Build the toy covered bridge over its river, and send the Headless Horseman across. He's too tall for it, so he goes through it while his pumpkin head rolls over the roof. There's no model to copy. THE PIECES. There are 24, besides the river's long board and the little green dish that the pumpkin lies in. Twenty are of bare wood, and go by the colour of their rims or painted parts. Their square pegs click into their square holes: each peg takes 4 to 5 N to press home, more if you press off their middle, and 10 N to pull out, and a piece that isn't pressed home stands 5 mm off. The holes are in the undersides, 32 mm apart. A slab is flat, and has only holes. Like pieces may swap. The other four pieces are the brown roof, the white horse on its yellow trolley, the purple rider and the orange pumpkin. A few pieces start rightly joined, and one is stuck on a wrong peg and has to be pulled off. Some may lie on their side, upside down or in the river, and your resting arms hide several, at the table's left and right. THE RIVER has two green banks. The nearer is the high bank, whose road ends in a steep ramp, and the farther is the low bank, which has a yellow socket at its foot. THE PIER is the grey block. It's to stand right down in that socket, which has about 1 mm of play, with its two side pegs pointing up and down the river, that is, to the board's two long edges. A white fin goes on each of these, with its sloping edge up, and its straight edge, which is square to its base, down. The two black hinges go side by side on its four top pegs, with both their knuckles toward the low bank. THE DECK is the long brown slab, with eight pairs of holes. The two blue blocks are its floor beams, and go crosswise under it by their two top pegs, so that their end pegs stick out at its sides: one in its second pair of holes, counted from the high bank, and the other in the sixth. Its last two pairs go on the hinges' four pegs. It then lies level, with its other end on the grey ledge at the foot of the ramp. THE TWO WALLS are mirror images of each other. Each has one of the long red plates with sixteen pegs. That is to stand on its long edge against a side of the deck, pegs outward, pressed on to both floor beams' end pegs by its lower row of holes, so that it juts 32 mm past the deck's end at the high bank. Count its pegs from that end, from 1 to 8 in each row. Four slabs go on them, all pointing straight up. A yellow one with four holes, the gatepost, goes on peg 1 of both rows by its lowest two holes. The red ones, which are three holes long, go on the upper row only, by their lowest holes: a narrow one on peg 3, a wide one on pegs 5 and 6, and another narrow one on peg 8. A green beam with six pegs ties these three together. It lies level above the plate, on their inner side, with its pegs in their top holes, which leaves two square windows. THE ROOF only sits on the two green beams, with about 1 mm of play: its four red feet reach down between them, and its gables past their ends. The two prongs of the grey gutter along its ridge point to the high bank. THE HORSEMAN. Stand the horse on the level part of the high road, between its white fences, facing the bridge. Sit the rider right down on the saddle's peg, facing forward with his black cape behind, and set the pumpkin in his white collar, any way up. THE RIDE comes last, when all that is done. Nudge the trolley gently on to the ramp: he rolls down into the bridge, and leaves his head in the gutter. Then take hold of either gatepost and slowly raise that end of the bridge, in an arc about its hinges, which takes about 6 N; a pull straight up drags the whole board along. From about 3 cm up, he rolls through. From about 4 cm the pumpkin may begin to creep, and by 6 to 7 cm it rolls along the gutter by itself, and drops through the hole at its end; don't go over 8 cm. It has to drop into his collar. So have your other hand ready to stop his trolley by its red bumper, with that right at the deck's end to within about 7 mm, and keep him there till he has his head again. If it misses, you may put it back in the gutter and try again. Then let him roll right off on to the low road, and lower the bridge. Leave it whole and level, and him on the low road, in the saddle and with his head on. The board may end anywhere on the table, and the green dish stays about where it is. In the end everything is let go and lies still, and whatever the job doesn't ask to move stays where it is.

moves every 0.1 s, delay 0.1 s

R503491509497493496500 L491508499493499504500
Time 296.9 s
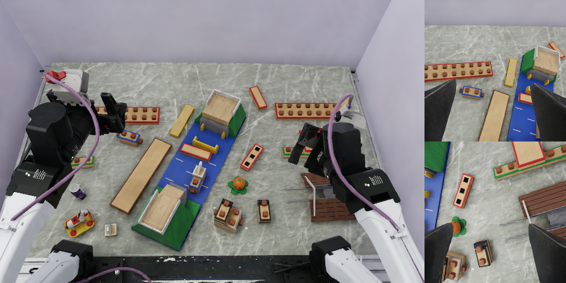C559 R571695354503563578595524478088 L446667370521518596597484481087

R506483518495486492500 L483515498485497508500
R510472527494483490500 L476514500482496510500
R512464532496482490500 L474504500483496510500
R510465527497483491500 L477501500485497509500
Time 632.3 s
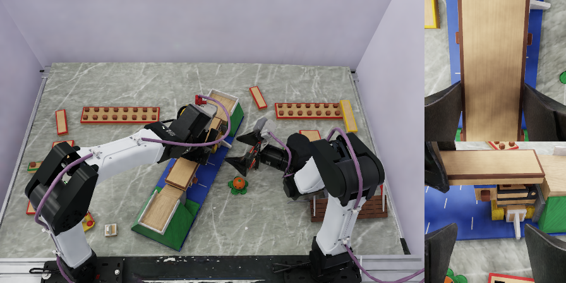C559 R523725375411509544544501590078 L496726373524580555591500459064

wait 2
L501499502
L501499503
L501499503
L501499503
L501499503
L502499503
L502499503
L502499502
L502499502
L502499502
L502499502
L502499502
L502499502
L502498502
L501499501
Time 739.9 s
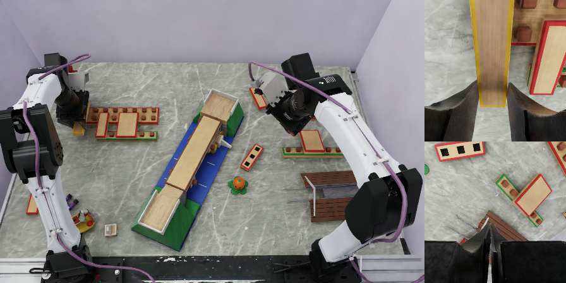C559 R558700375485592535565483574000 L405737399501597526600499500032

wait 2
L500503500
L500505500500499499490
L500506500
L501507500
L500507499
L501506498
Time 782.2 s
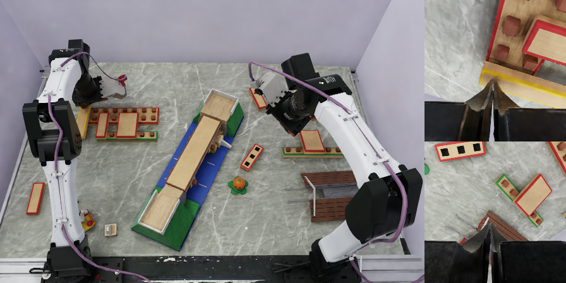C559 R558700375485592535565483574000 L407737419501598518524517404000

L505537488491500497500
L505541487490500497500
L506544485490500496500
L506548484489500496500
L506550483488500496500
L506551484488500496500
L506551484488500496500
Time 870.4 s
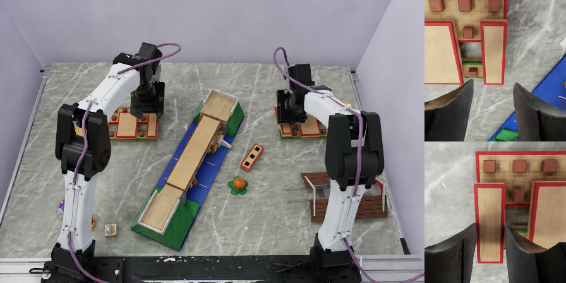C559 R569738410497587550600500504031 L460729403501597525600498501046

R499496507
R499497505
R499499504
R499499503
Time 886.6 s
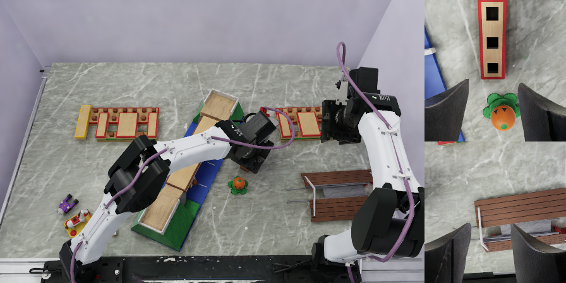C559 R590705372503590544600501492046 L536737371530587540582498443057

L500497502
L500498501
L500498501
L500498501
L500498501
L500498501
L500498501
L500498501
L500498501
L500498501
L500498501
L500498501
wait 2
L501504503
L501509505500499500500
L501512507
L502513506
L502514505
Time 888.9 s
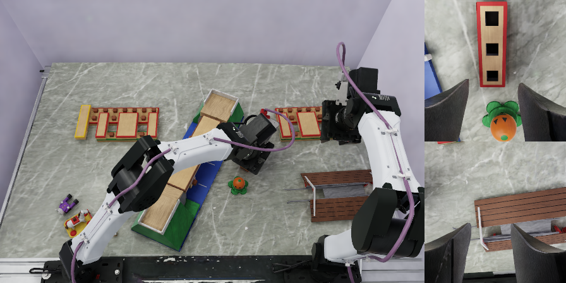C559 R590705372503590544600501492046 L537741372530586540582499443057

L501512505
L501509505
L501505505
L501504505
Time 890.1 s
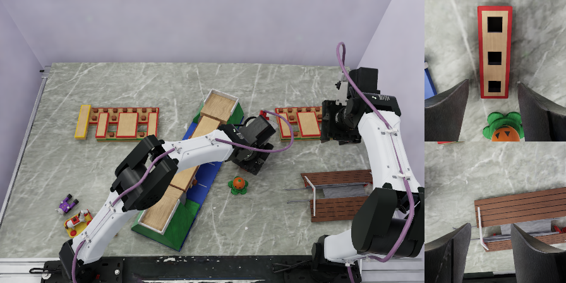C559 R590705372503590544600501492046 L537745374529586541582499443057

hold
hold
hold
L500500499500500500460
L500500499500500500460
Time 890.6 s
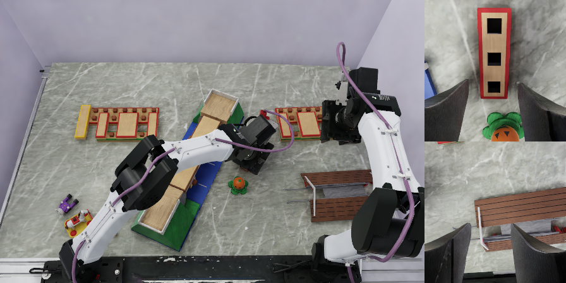C559 R590705372503590544600501492046 L537744374529586541582499443045

L499500499500500500460
L499500499500500500469
L499500499500500500469
L499500499500500500469
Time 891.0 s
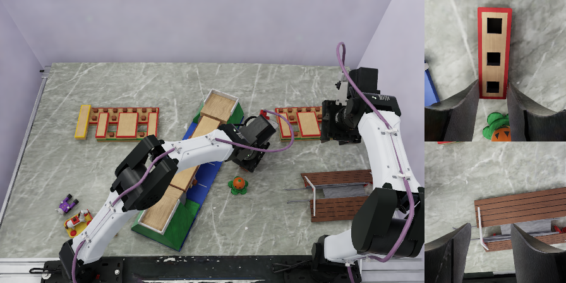C559 R590705372503590544600501492046 L537745374530586541582499443031

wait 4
L498501499
hold
hold
L499500498
L498500498
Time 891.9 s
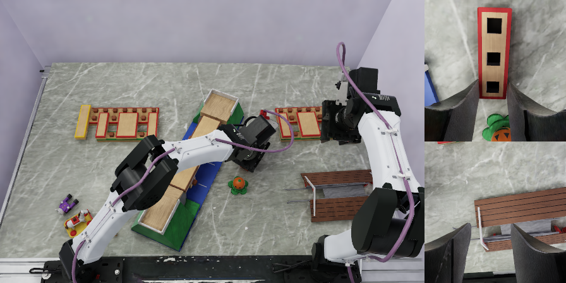C559 R590705372503590544600501492046 L537745374530586541582499443031

L498500498
L498500499
L498500499
L498500498
L499500498
L499500498
L498500499
L498500499
hold
L499500498
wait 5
L500485499499499499490
L501471498498497496490
R489496503505502507514 L502461500498494488490
R478493507509504514514 L508452505500491479490
R469489508514505520510 L509449509501488471490
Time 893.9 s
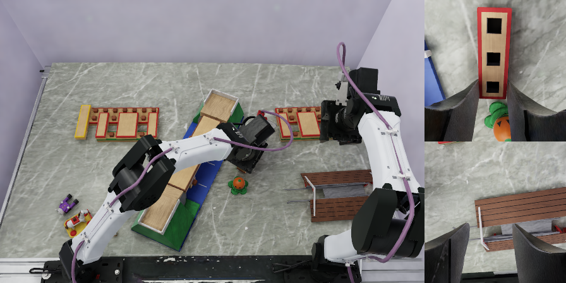C559 R588705371500589545599504490059 L533741371528588538584496446031

R463486510516506524500 L509451513501486466490
R461485511517505527500 L511455513501485464490
R459485512516504528500 L512457513501485463490
R458484512515502529500 L514455513501487462490
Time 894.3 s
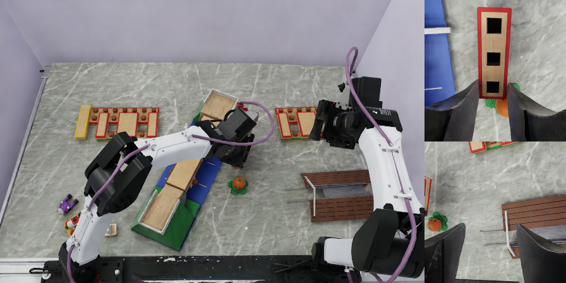C559 R580702371486581557595527486059 L528734370540582540589476461031

R458483512515501529500 L515451513502488462490
R457481512514499530500 L514447515502489461490
R456480511513497530500 L513445515503490461490
R456478511512495530500 L512445513503491461490
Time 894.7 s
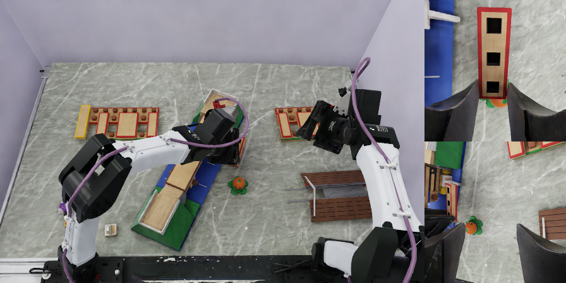C559 R570700372469569566585551487059 L524729369553573543584453474031

R456478510512494530500 L510444512503492462490
R455477508511493531500 L509443511502493461490
R455475507510492531500 L508441511503494461490
R455473507509490530500 L506439510503495461490
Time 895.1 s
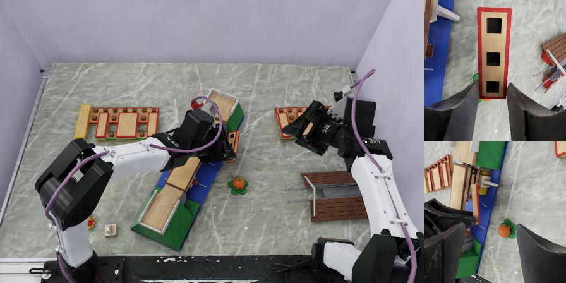C559 R558698372450553568568573493059 L521723369565559547572432486031

R456472507508488530500 L504438509503496461490
R456473505507486529500 L502436507504498461490
R457475504506485528500 L500434506504499461490
R457477502503483527500 L498433505505501461490
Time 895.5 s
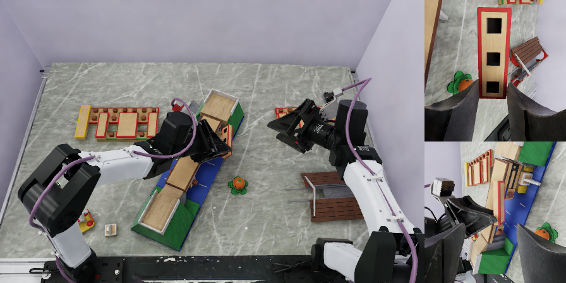C559 R547694373433535565547588501059 L517716369575543550552415495031

R457477501502482526500 L497431503505502461490
R457477500501480525500 L494431500506504461490
R457479498501479524500 L491430498506505462490
R459482497499479521500 L489431496507507463490
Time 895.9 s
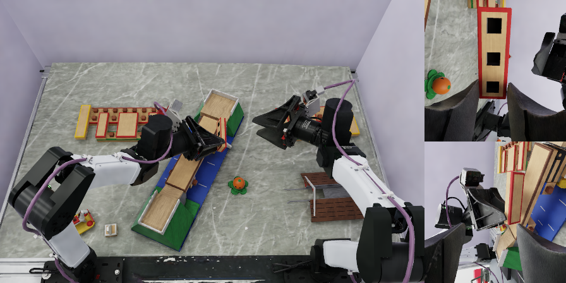C559 R534691374418519553525597504059 L513708370582524551527404502031

R464484497499480518500 L489433495508508466490
R472485497500484514500 L492440494509508472490
R478486500502489509500 L495452495509507479490
R481486502503492506500 L497464496508506485490
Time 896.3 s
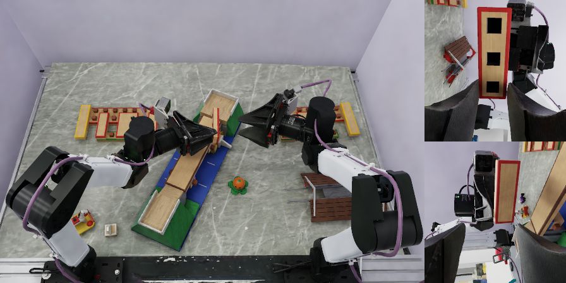C559 R525691374409510540511599500059 L510697370587504550503400502031

R483487503504494504500 L497473498508504489490
R484490505504495503500 L497480499507503491490
R486493505503496502500 L497483500507502492490
R487494506503496502500 L497485500506502493490
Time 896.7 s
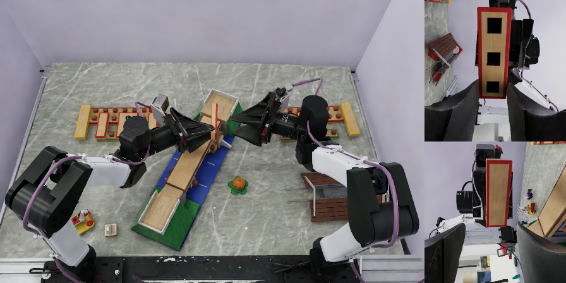C559 R521690373407508536508600500059 L508694369588498548497400502031

R488494507503497502500 L497486501506502494490
R488495508503497502500 L497488502506502494490
R491494507503498501500 L498488501506502494490
R493493506503499501500 L499489501507502495490
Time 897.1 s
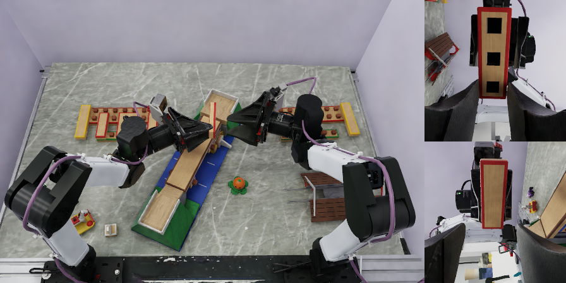C559 R518690374406508533508600499059 L507693370588497548495400502031

R495493506504499501500 L500490500507502496490
R496493506503499501500 L501491501507502496490
R496493506503499501500 L501491501506502496490
R496493506503499501500 L501491501506501496490
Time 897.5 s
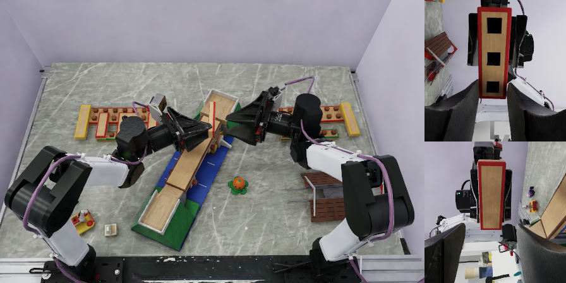C559 R518690374406507533508600500059 L507693369588496548494400502031

R497495504503500501500 L501491501506501496490
R498498502 L500488500507501496490
L500488500506501497490
L500489500505500498490
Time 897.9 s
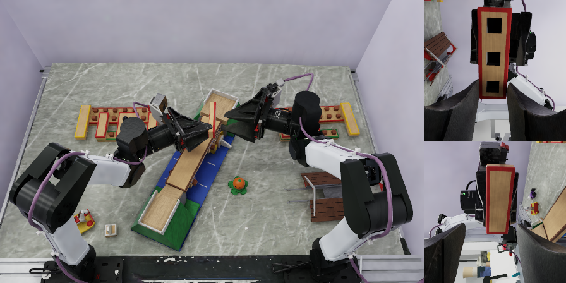C559 R517688375406505533507600503059 L507692369588493546492400499031

L500492501503500499490
L501494501
L501496501
L501496501
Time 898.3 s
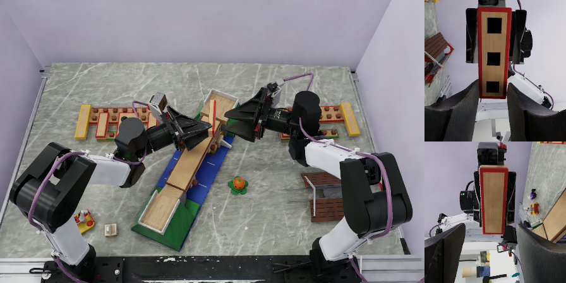C559 R517688375406505533507600503059 L507691369588491546491400497031

L501497501
L501498500
hold
hold
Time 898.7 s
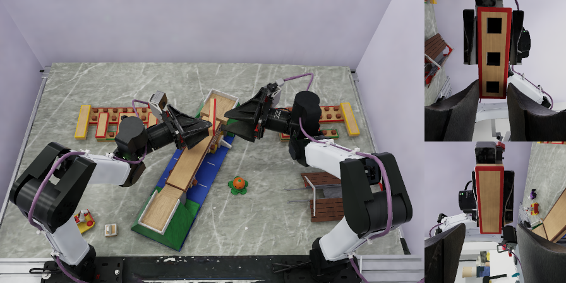C559 R517688375406505533507600503059 L507691370588490546491400496031

hold
R496501501
R491501503500499499500
R487501504
R485499506500498499500
R486497507
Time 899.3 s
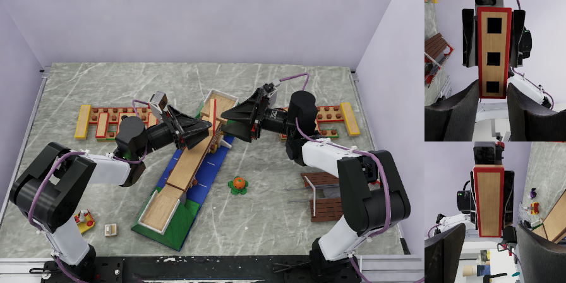C559 R514689375405506531507600503059 L508691370588491546492400497031

R488497507
R491499506 L499498500
R492500506
R492500506499500499500
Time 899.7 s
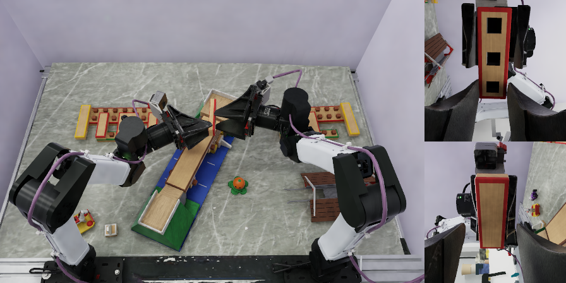C559 R511688376405505530507600504059 L507691370588491546492400497031

R491500506
R493500505
R496500504
R498500503
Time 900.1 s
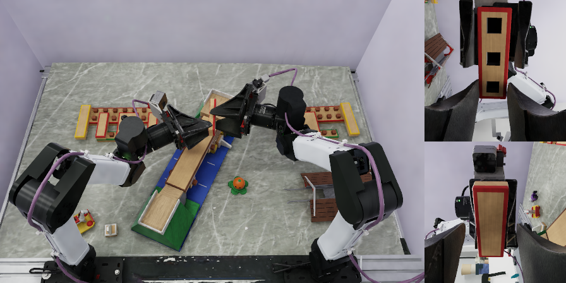C559 R508689377405506530507600503059 L507691370588491546492400497031

R499499503
R499499503
R499499502
hold
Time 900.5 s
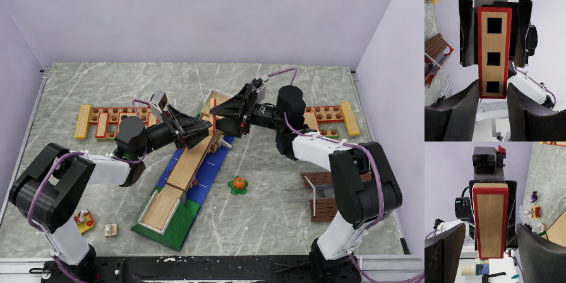C559 R508688378405506530507600503059 L507691370588491546492400497031

hold
hold
hold
hold
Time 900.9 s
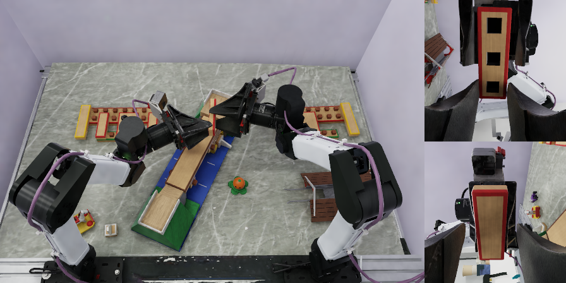C559 R508689378405507530508600502059 L507691370588491546492400497031

hold
R500499500501499500460
R500499500501499500460
R500500500501499500460
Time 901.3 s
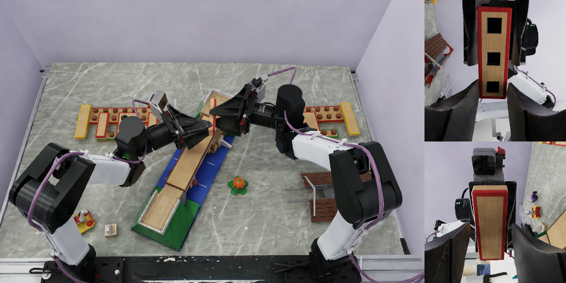C559 R508688378405507530508600502031 L507690370588491546491400496031

R500500500501500500469
R501500500501500500469
R501500500500500500469
hold
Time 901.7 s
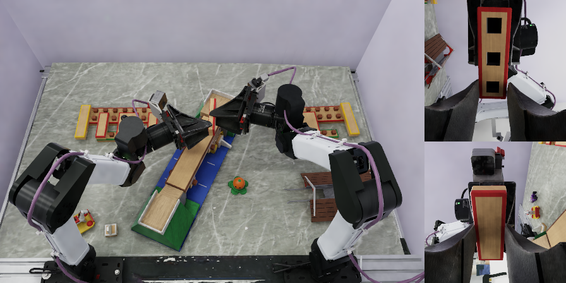C559 R508688378405507530508600502031 L507690370588491546491400496031

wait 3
L500501500500500500523
L500501500500500500523
L500501500500500500521
hold
hold
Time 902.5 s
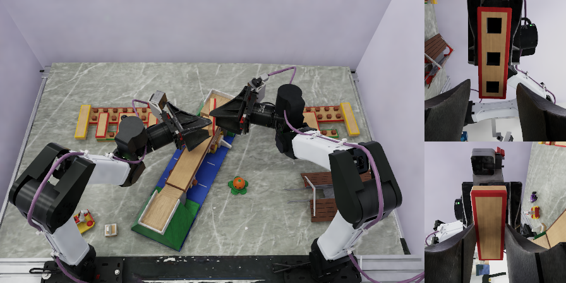C559 R508688378405507530508600503031 L507690370588491546491400496053

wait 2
L493501496
L485502492
R514503497500500498490 L478503488
R528507494501501496490 L473504485
R527507493501501496490 L481502487
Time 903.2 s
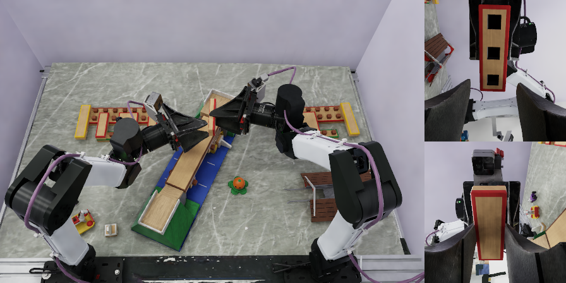C559 R509689379405508530509600503031 L502691368588491547492400496053

R533511497502505493490 L484503487
R533515500504508490490 L485504487
R534520502503509488490 L484506487
R539525506503512485490 L487504491
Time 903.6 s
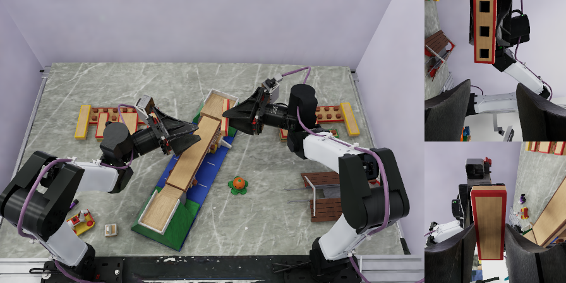C559 R519692380408513537516599505031 L498691365588490546492400495053

R541527508503513483490 L493502493
R537526506502512484490 L497503494
R539526507502512482490 L498504495497500500500
R541527507502512481490 L498504496497500500500
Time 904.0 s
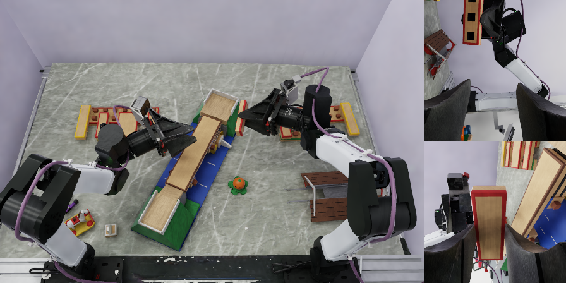C559 R530697384415524548531595506031 L497691365588490546492401494053

R536524506501511482490 L498504496497500500500
R539521508502510481490 L498505497497500500500
R540518509502509479490 L499504498497500500500
R537513510503508481490 L499502500
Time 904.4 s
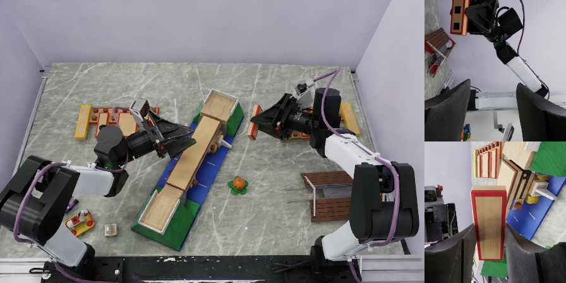C559 R541705386426538555547588502031 L496691363588490546492400495053

R540512511502507480490
R541515510501507479490
R537514509500505481490
R540518510499505479490
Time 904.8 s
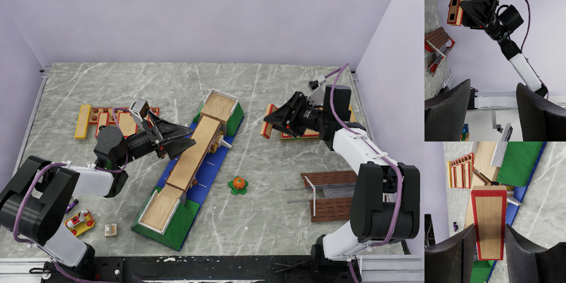C559 R552707390437548561562579502031 L496691364588490546491400496053

R542522510496504478490
R537522508496504480490
R540522508495503479490
R542523507494502478490
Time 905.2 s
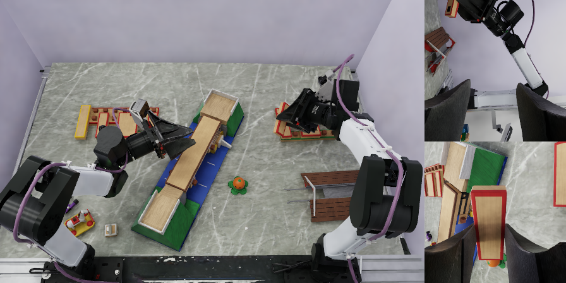C559 R562712394449560562575566498031 L496692364588491546491400496053

R537519506494501481490
R541520507493501480490
R543522505491500479490
R537519504491500481490
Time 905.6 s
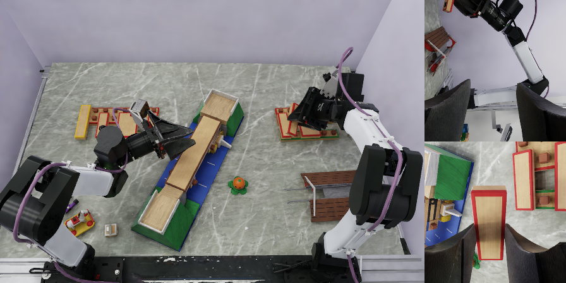C559 R572717398461570559586551496031 L496692364588491546492400497053

R540520504490499480490
R542521502488497479490
R536517502490497483490
R540519502488496482490
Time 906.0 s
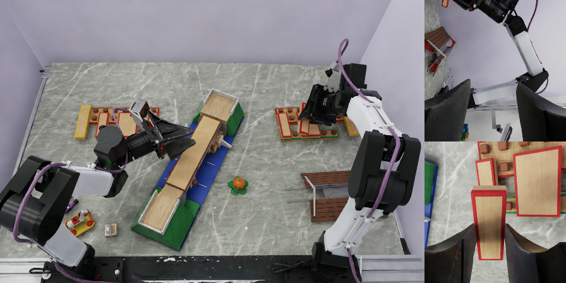C559 R582722403473580553594535495031 L496692364588491546492400497053

R542521499485496481490
R535517499487496484490
R539519498485495484490
R541520495483494483490
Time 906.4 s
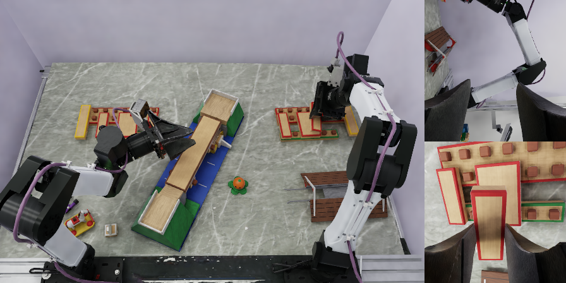C559 R591726406483588544598520498031 L496692364588491546492400497053

R535515496485495486490
R533515497486495487490
R529514494486495489490
R528511498488495490490
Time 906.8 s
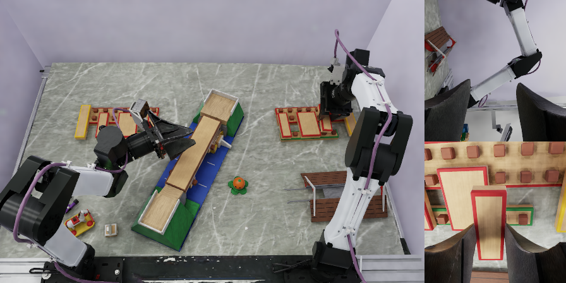C559 R600731409492594534600508503031 L496692364588491546492400497053

R525510497489496492490
R520512493491498494490
R515512493492499496490
R512512493494500497490
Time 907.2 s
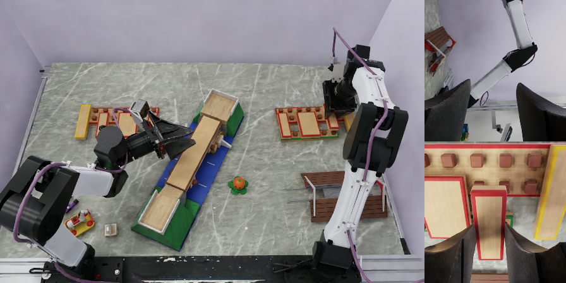C559 R605734411496596529600502507031 L496692364588491546492400497053

R510511496495501498490
R510510496496501498490
R510509498497502498490
R510508498497502498490
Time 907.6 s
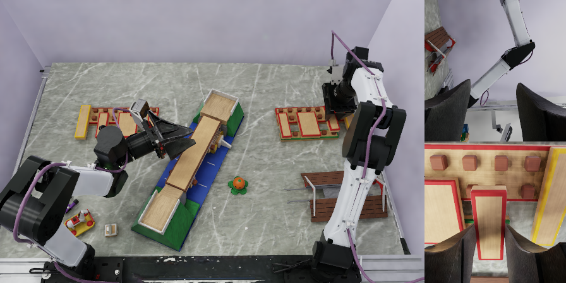C559 R606737412497596527600501508031 L496692364588491546491400497053

R510507498497502498490
R509505498498502499490
R508503496498501499490
R507502495
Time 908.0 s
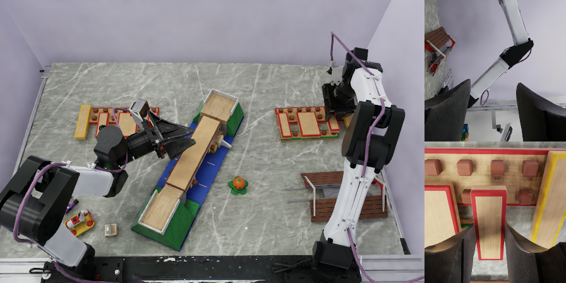C559 R607738413497596526600501507031 L496692364588491546491400497053

R506502496
R506502496
R505501496
R504501496
